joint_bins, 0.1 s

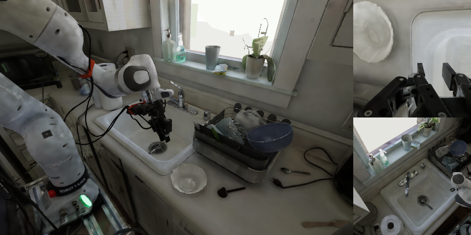R joints -1 -24 -9 -158 -36 131 14, 353 -137 113, -3 -39 -92, -4 92 -39, 33. Camera 2 -584 589, 57 61 -55, 72 -69 -1

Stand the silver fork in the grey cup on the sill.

133 132 128 131 136 127 124 93
